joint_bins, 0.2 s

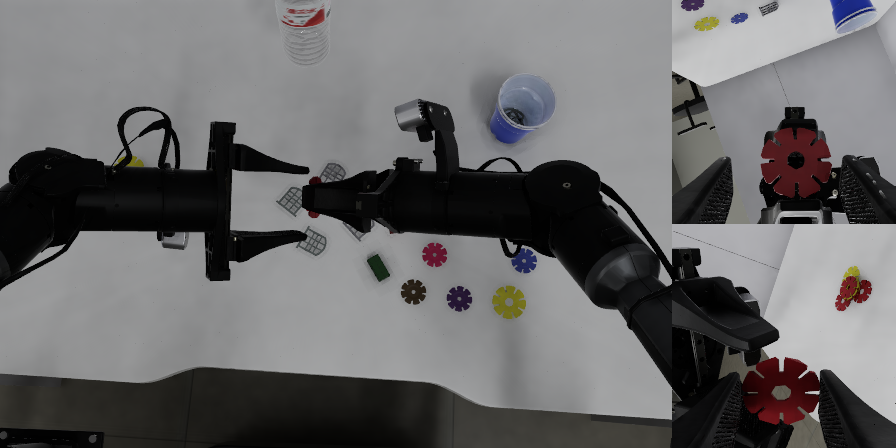R joints 17 98 -56 87 55 -53, 294 1 235, 11 92 -37, 34 -38 -86, 39. L joints -19 91 -50 -86 56 -37, 284 32 236, 15 -91 -38, 94 1 35, 56. Camera 104 -22 874, 24 2 -97, 7 -100 0

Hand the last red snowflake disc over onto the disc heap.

128 128 128 128 128 128 70 121 133 126 122 123 131 145
